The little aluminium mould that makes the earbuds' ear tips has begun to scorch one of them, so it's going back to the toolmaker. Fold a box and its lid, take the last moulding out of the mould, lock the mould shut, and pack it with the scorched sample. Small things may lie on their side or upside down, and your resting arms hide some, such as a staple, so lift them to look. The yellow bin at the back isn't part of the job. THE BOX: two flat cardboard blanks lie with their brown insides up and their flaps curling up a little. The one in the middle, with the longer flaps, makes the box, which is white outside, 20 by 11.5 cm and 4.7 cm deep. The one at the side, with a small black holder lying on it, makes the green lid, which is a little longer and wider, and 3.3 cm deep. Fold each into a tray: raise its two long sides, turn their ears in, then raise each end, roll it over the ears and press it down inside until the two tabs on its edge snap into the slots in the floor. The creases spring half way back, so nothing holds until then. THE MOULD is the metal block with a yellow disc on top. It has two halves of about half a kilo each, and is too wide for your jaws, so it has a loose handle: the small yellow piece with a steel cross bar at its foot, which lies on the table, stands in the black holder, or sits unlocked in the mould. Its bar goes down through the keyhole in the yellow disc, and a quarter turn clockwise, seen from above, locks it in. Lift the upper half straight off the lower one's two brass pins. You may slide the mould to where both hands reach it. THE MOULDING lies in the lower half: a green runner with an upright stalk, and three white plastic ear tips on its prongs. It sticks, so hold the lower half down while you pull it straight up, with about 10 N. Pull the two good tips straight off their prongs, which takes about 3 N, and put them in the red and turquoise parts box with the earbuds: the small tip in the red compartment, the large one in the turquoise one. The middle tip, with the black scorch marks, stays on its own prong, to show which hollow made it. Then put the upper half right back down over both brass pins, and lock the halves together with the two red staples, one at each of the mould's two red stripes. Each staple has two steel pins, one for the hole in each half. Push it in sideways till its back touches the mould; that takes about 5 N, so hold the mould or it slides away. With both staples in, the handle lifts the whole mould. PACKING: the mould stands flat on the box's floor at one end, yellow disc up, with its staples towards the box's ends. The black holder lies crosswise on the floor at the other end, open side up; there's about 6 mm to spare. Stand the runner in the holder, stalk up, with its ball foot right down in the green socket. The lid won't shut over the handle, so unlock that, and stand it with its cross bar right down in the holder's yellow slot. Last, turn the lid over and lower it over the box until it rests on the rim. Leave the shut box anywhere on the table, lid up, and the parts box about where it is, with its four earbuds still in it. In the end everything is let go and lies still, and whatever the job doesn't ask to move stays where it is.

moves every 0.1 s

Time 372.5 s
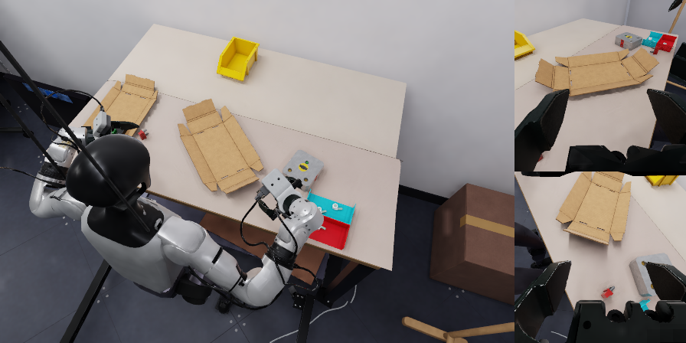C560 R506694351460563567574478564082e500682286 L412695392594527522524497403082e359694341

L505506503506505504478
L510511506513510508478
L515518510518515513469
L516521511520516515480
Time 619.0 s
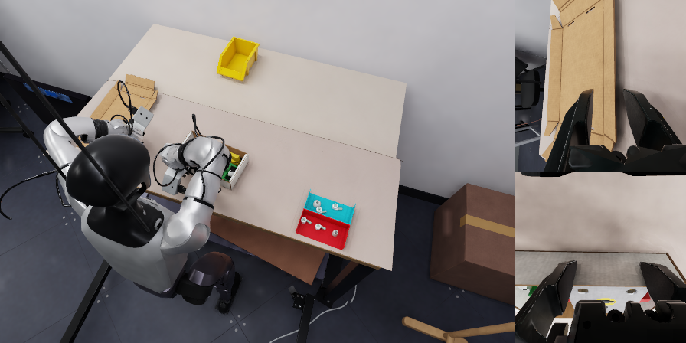C560 R445728383513594531408499540069e470657353 L391722422471564571576561477031e376665373

R515501531507498496500 L498500498e494508497
R518499538511500495500
R520497541513500495500 L502495502
R520497541513500494500
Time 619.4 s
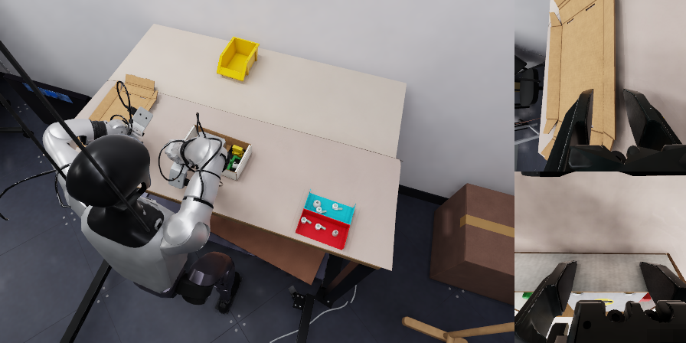C560 R449729392514591538407499537069e469659354 L391722422471564571576560477031e375666372

R522495542514500494500 L499500499
R522494543514500494500e498513502 L498500498
R523493543514500494500 L498500498e496507497
R522492543514500494500 Le496508497
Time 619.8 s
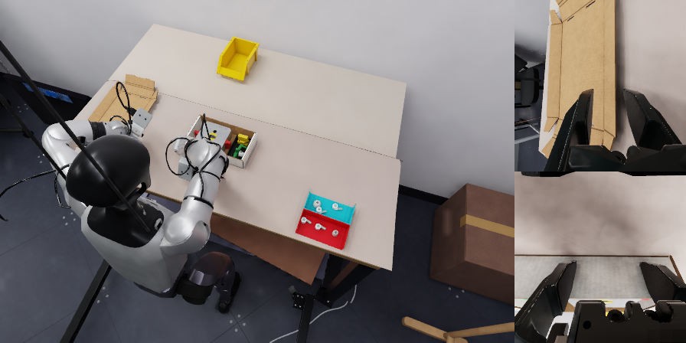C560 R453731402517587547406499534069e468663354 L390723421470565570576560477031e374667372

R521490543515500493500 L501498500
R523490543515500493500 L502495502
R516476521511501494500
R509460500508502496500 L499500499
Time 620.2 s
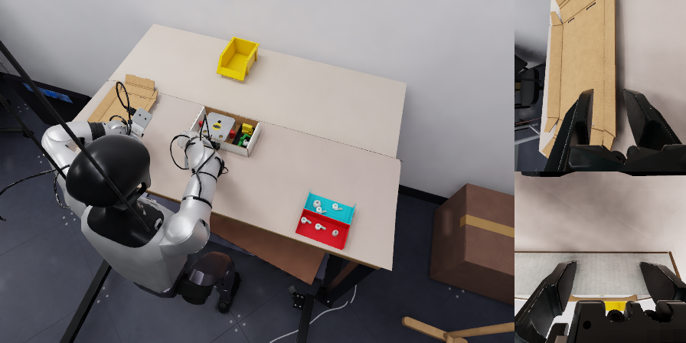C560 R457727412520579558406500533069e466666354 L390722421470564571576561477031e374668371

R505454485505505501489 L499500498
R500462479502507507489 L499500498
R504480477500512513473 Le497507498
R510488480501516516478 Le497508498
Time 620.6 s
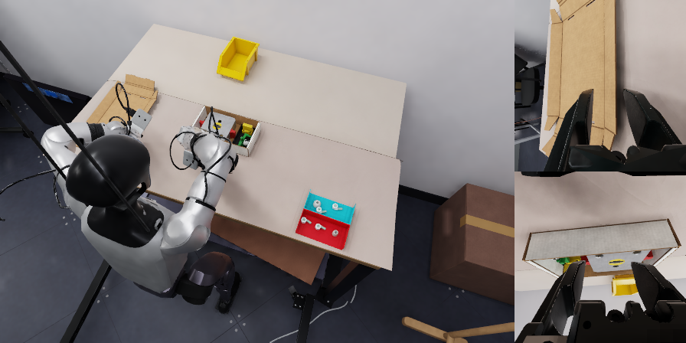C560 R460716407521578559409493541050e475655352 L390723421470564570576561477031e373669371

R514493481502518518467 L501498500
R515494481502518518478e532502484 L503496501
R516495480502519520471e532504481
R515492481503520521481 L499501498
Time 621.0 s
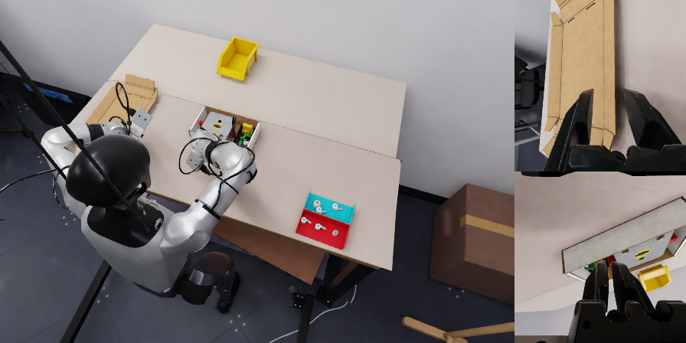C560 R469714399517581556428471564003e488655345 L390722421471564571576561477031e372670370

R518490478503523525494 L498501498
R520491474503526528500 L497501498
R522491472503529530500 L498501498e497508497
R520490472504528531500 L499500498e497508498
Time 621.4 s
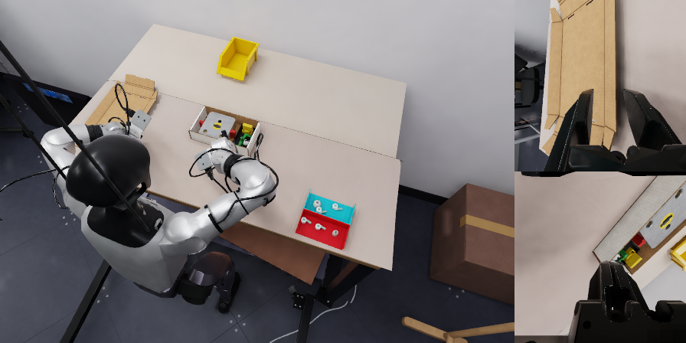C560 R479712389509584554467452581000e499656332 L389723420470565570576561477031e372671370

R521489473504528531500 L501498499
R521488473504528532500 L502496501
R519488474504528532500 L500500498
R520489474504528532500 L498501498
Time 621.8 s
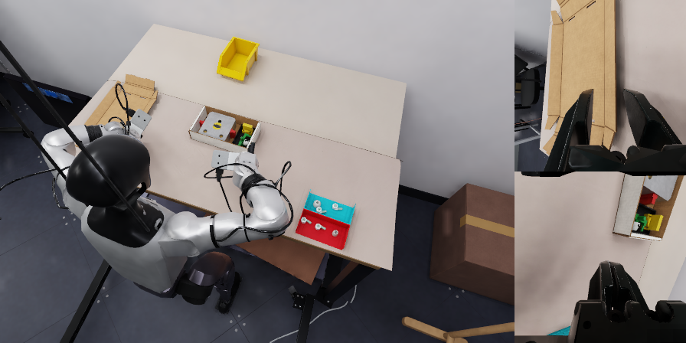C560 R489710380502584555513446583000e505656317 L390722420471564571576561477031e371671369

R519488475505528532500 L498501498
R521488476505528532500 L498501498
R521488477505529533500 L498502497e498508498
R525488478505530533500 L498502497e498509497
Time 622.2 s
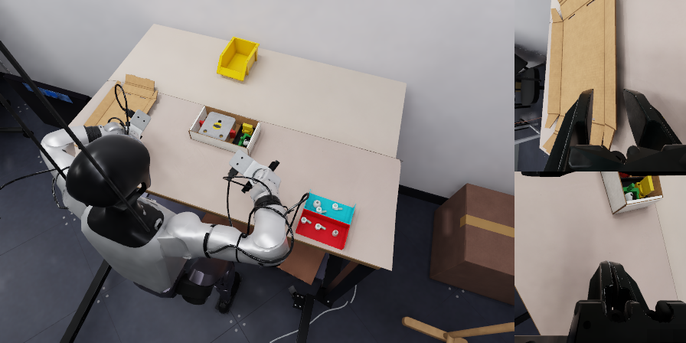C560 R499706368491580560564458565000e504653300 L389722419470564571576561477031e371672369

R528489477505531532500 L499499499
R530490474505531532500 L502497500
R531490474505531532500 L500500498
R533490473504532533500 L499501497499500501500
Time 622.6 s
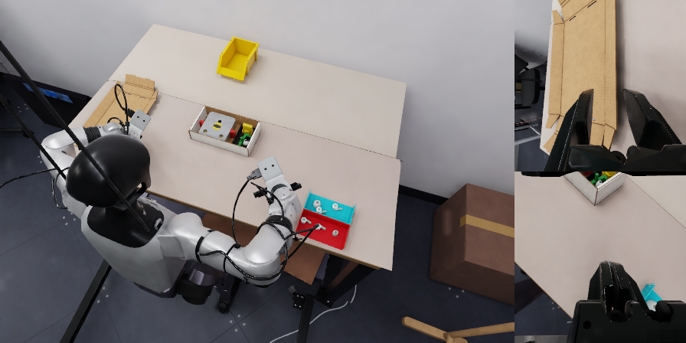C560 R507703360487574566590482539000e501650292 L390721419471564571576561477031e370673369

R522494484503521522500 L498502497
R513497493502511511500 L498502498
R504500499501503503500 L499503498
R503500499 L499503498
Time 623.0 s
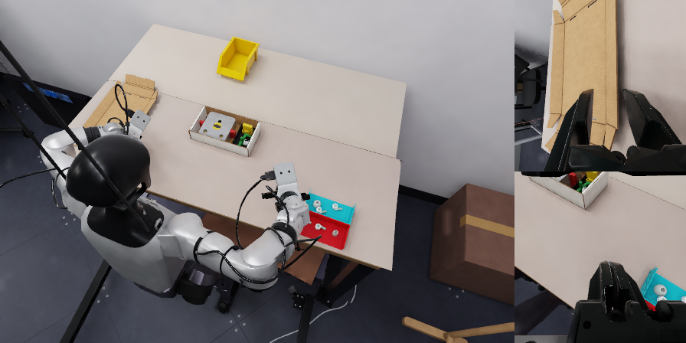C560 R512702356485570570598498522000e499650289 L390721419470564571575561477031e370673368

R503501499 L499502498
R503501499
R503500499
hold
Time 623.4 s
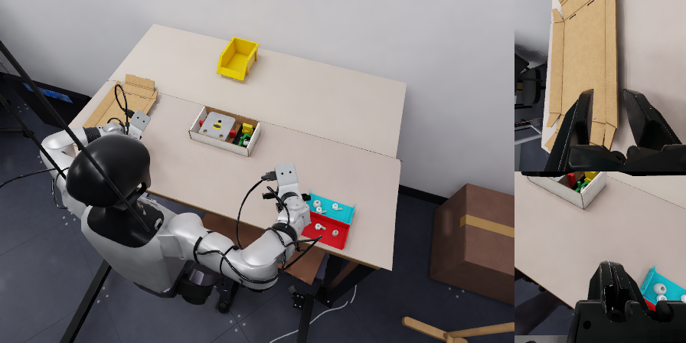C560 R513702356486570570598499521000e499650289 L389722419470564571575561477031e370673368

hold
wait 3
L499506500
L498510500
L498512501
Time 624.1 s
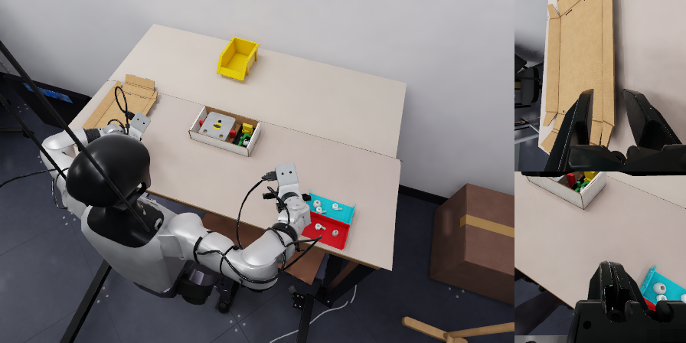C560 R513702356486570570598499521000e499650289 L389724418470565570576561476031e370674368

L499510502500501500500
L499509502
L499509501
L499509501
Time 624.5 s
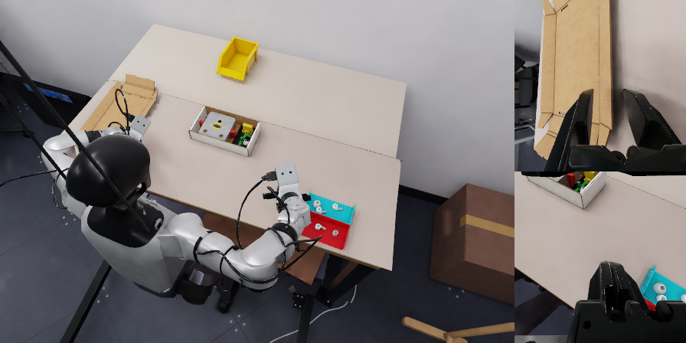C560 R513702356486570570598499521000e499650289 L388727418471565570576560476031e370675368

L499509501500501499500e500510498
L500506502e499509498
L501501503
L503497504
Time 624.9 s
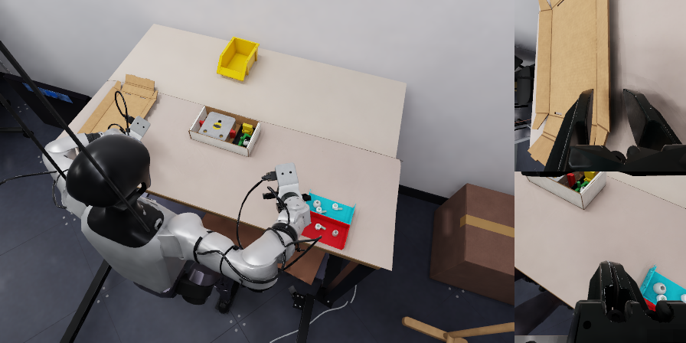C560 R513702356486570570598499521000e499650289 L387729418471566570576560475031e370678367

L502499501
hold
hold
hold
L501503501
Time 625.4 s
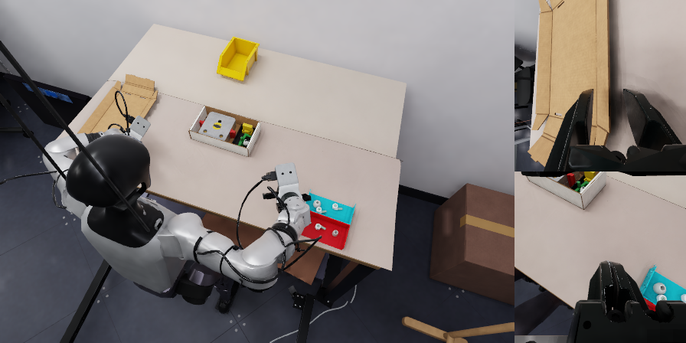C560 R513702356486570570598499521000e499650289 L388729418471565570576560475031e370678367

L500506500
L500509500
L499509500
L500509500
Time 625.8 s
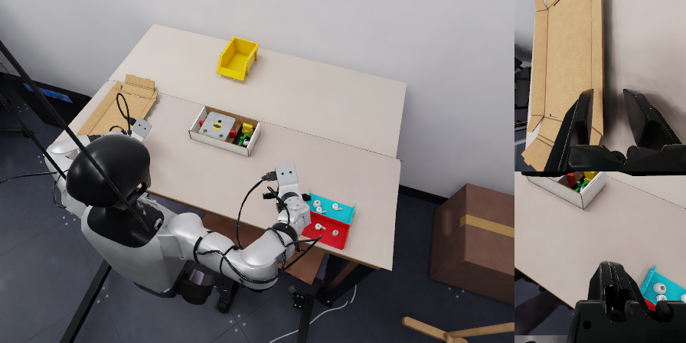C560 R513702356486570570598499521000e499650289 L388731419471565570576560475031e370679367

L499509500
L499508499
L500500500500500500500
L500500500
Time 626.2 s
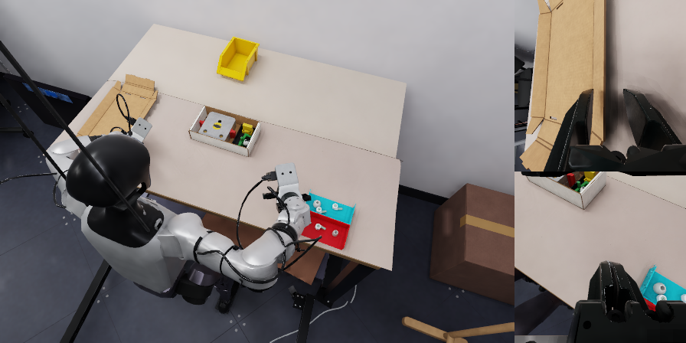C560 R513702356486570570598499521000e499650289 L388731420471563572576561477031e371680367

hold
hold
L493500501
L487500502
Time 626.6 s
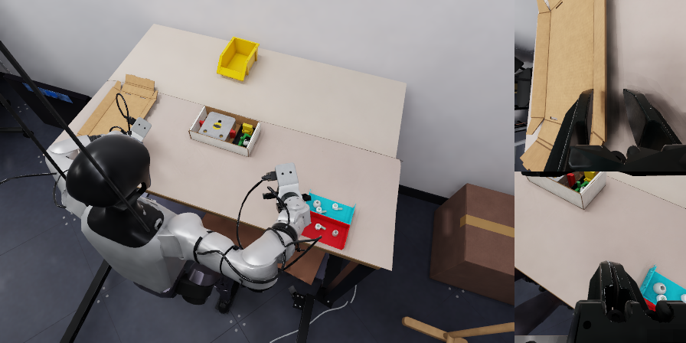C560 R513702356486570570598499521000e499650289 L388731420472564572576560477031e371680367

L483499502
L483498503
L487498503
L496500501501500500491
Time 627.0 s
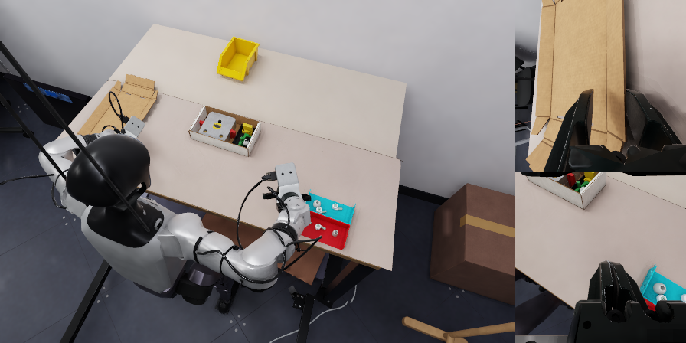C560 R513702356486570570598499521000e499650289 L382731420472564571576560476030e368678366

L501503500501500500491
L504504499501500501483
L505505498501500501487
L501501499501499501489
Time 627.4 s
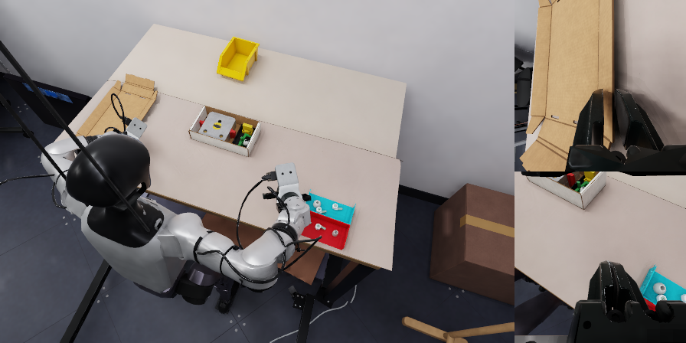C560 R513702356486570570598499521000e499650289 L384732420472564571576560476010e369678366

L499497500501499500495
L498495500500500500491
L498494500500500500491
L500497500499500499494
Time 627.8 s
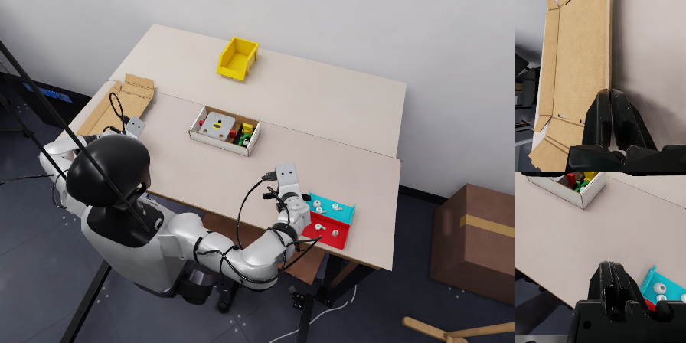C560 R513702356486570570598499521000e499650289 L383730421470562573575562478003e368678366

L502500499
L502501499
hold
L502501499
L502501499
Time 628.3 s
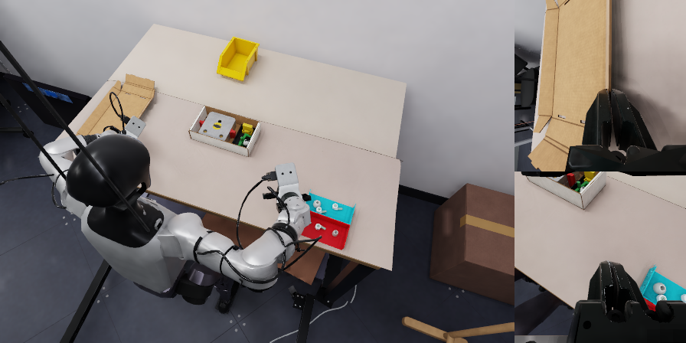C560 R513702356486570570598499521000e499650289 L383730420471563572576562477003e368678366

hold
hold
hold
hold
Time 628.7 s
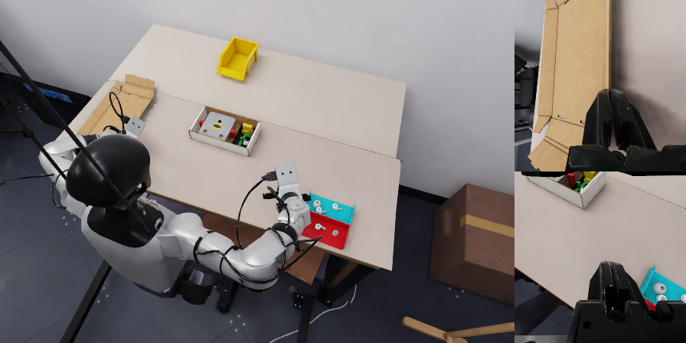C560 R513702356486570570598499521000e499650289 L383730420471563572576561478003e367676365

L493500482499510500497
L485499464498521501497
L481500452498530502497
L488499452498534500498
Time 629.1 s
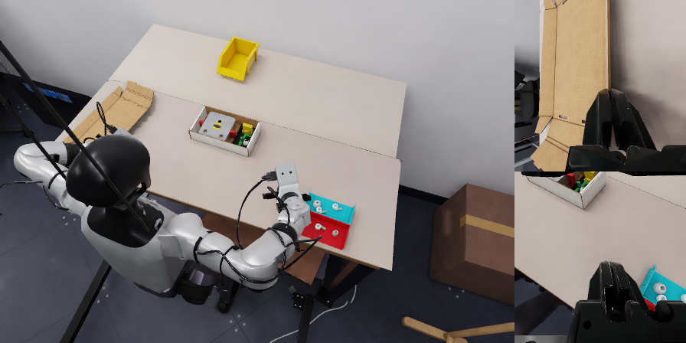C560 R513702356486570570598499521000e499650289 L375730409485565575569561461003e360667357

L492500455499536499498
L491501456500538498498
L492501462500538498498
L490500466500538499498
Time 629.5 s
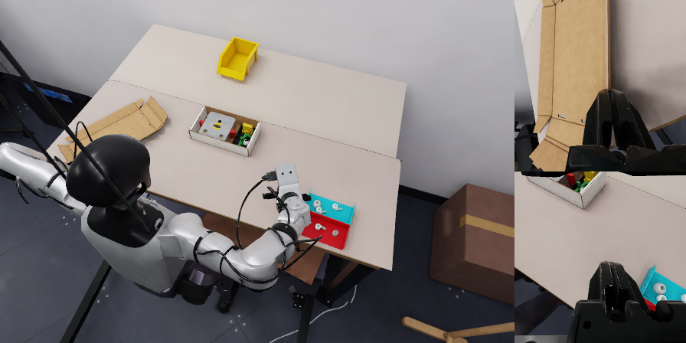C560 R513702356486570570598499521000e499650289 L372730396514565574551560438003e358657350

L491500472500537500498
L489501473499536501498
L491502476499535502498
L491502478498535502498
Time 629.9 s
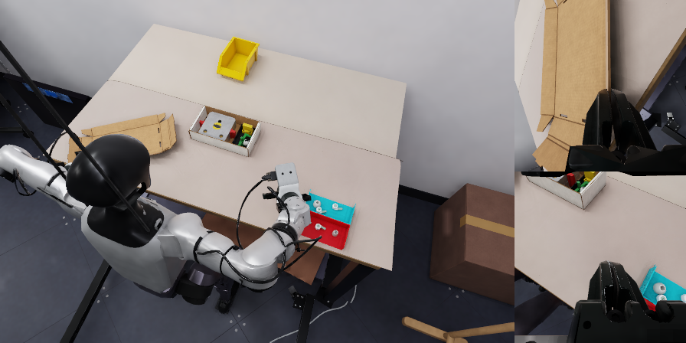C560 R513702356486570570598499521000e499650289 L371729389549562561518561423003e357660350

L494503483498535503498
L497502487498535503498
L511501487499534504498
L521502484498533504498
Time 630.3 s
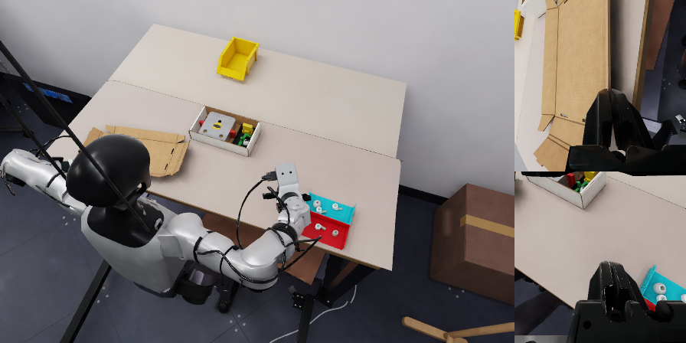C560 R513702356486570570598499521000e499650289 L376729386570562537485562423003e357666351

L534502480498521504498
L542503477498509503498
L548503478498501503498
L552504483
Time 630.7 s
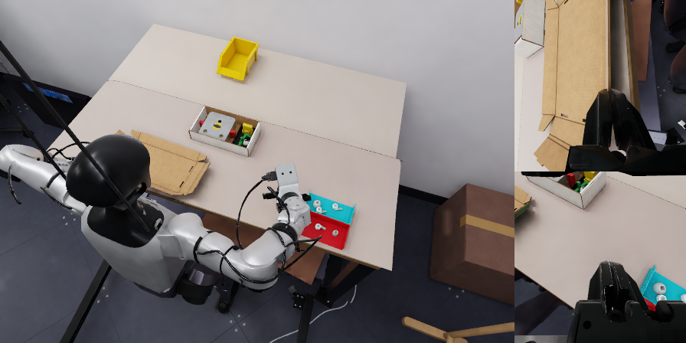C560 R513702356486570570598499521000e499650289 L391729380573564525472561426003e358660351

L552504488
L553503491
L552502494
L553503495
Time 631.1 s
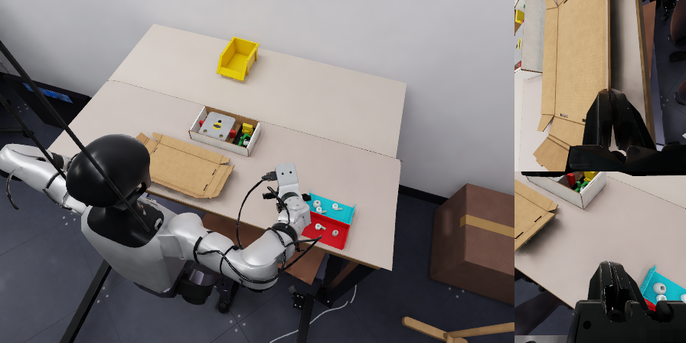C560 R513702356486570570598499521000e499650289 L411729377573564525472561426003e358662352

L552503497
L552503499e503544510
L531502499e502532504
L511500503
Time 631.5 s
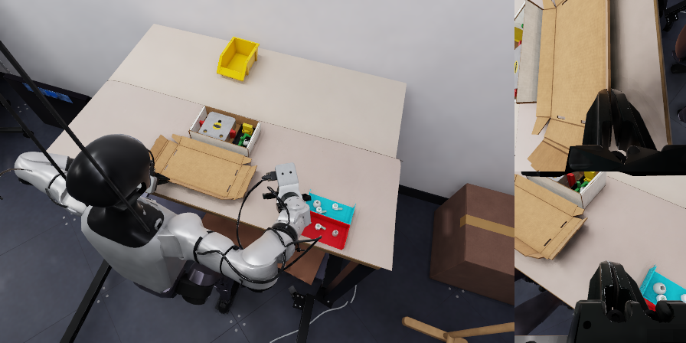C560 R513702356486570570598499521000e499650289 L427730376573564524473559424003e359673355

L498499504502499502498
L498501501
L498501499
L498502499
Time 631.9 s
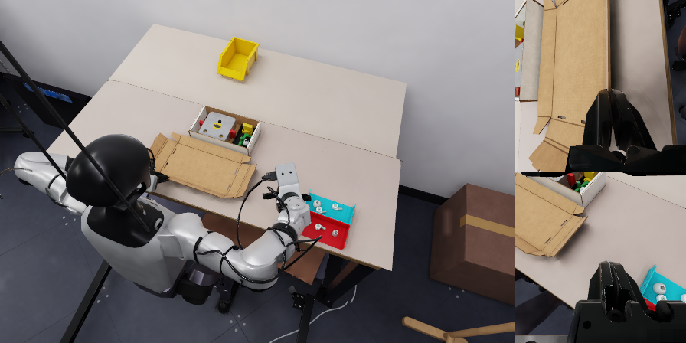C560 R513702356486570570598499521000e499650289 L427729377572565525473559424003e359673355

L499501500
L499501500
hold
L501489503490500504498
L502477506479500509498
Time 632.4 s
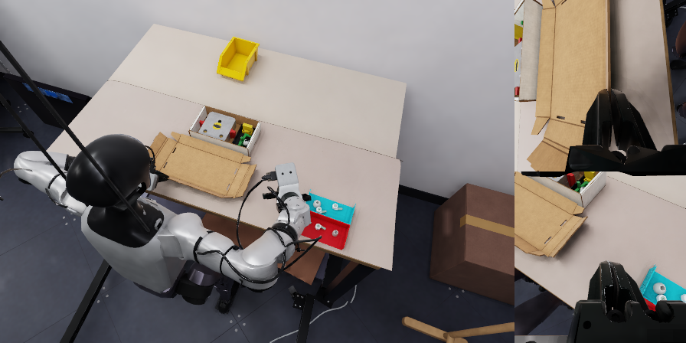C560 R513702356486570570598499521000e499650289 L427727378569569522470555422003e360672356

L504467510471499511498
L506465511469499510498
L509463517471498509498
L510462522472498508498
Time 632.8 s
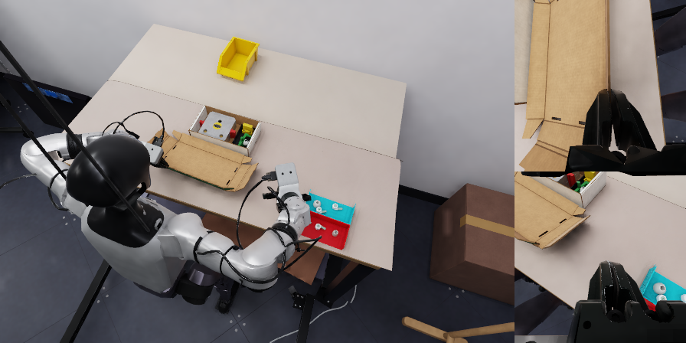C560 R513702356486570570598499521000e499650289 L429716382559581494464520409003e364669362

L511464527478498507498
L510466531482497506498
L510471532490497503498
L509474534497497501498
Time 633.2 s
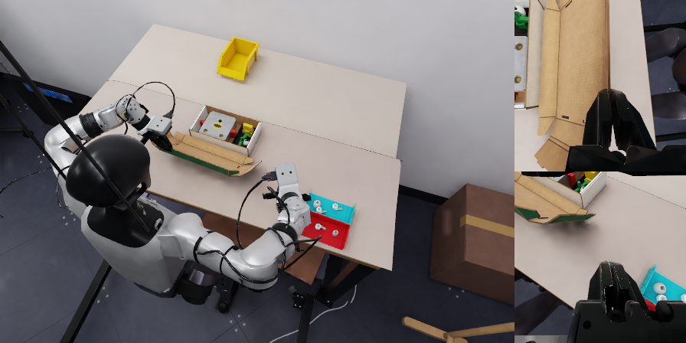C560 R513702356486570570598499521000e499650289 L433705389553581476463497407003e375669372

L509479534501497500498
L509482533503497500498
L505489523503498500498
L502495515503498499498
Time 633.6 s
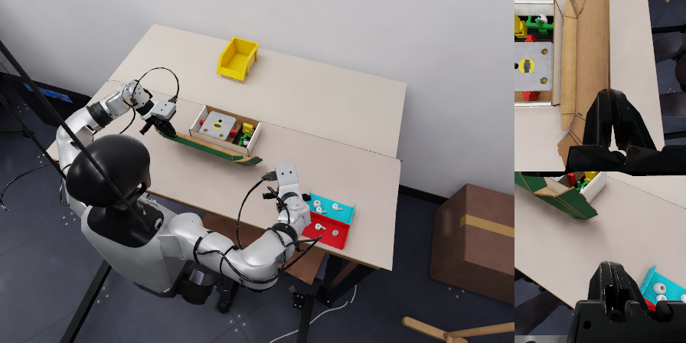C560 R513702356486570570598499521000e499650289 L436700397553581476463497407003e381668375

L500499509503498499498
L501499508503497499498
L501499508503497500498
L501499508503497500498
L501499508503497500498
L501499508503497499498
L501499508503497499498
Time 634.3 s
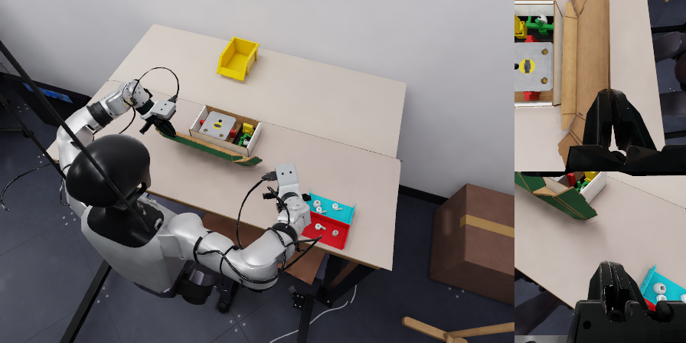C560 R513702356486570570598499521000e500650290 L436700397553581475462497407003e380668375

R485508511 L493503488503497499498
R471516522 L485507468503497499498
R455523526 L482520456
R451523525 L489526455
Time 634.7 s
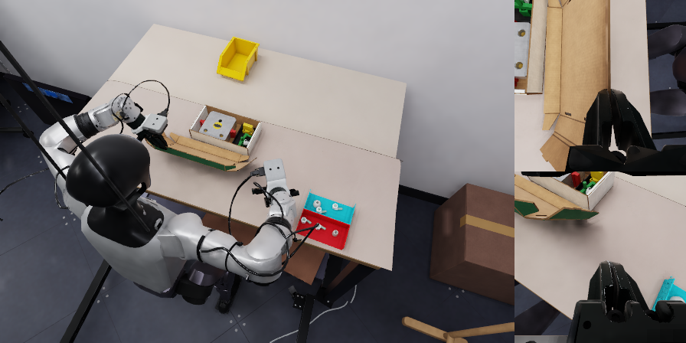C560 R504707363487570571598498520000e502652293 L428707388552583480468497405003e371669369

R448522511 L496535462501503497498
R446522500 L498540470502503496498
R444521492 L504542490502502496498
R442521490 L507542506502501497498
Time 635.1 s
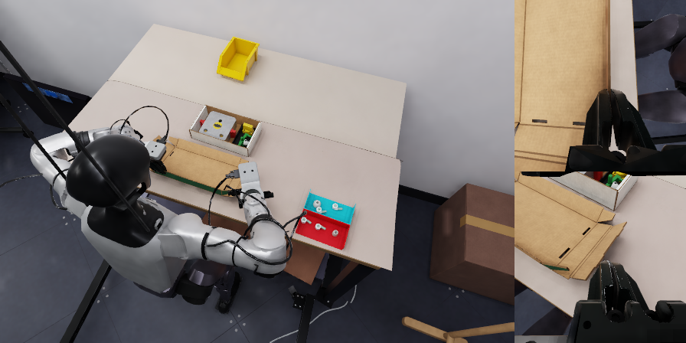C560 R488715364488570570598498519000e504655297 L427723378553582477466496406003e366673364

R460513492 L508526512503501498498
R478505495 L502511509
R492501497 L501500505
R492501497 L502498503
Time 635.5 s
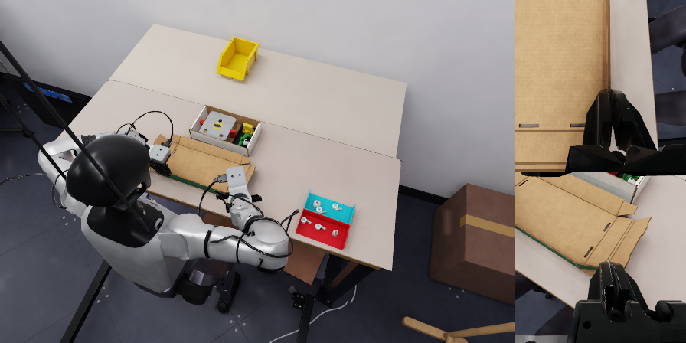C560 R482717363488570571598497519000e505657300 L428728380553582479465498406003e368677365

R492501497 L502497503
R492501497 L502497503
R494501498 L502497503
R496500499 L502497503
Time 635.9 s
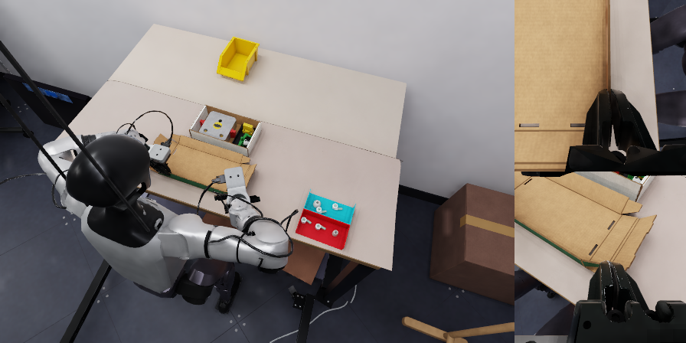C560 R480717362487570570598498520000e505657300 L428728380554582479466499406003e368677365

R498500500 L502498502
L502498501
hold
hold
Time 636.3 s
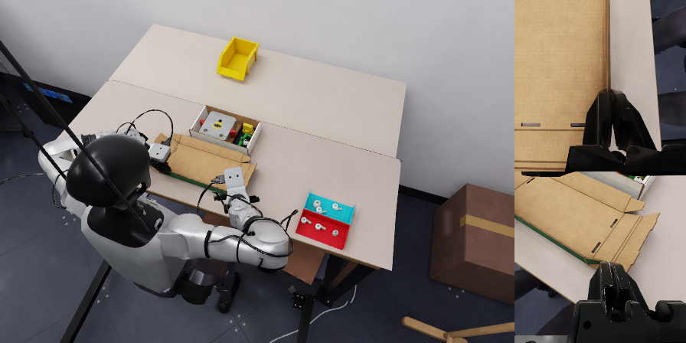C560 R480717362486570570598499521000e505657300 L428728381554582480466499406003e368677366

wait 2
L510500502
L517500505
L515501505
L506503509
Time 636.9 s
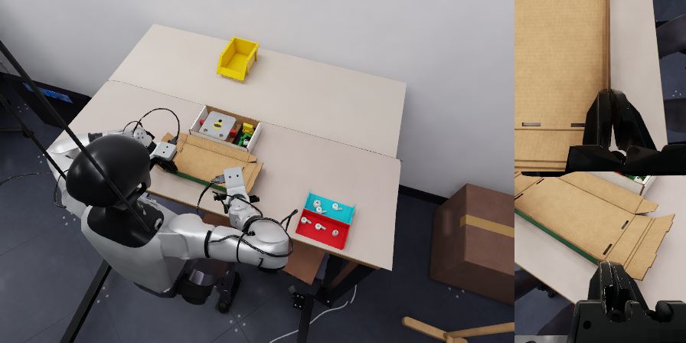C560 R480717362486570570598498521000e505657300 L433727381555581478465499406003e372679368

L504503512
L504501513
L504499515503499499498
L504498515503499499498
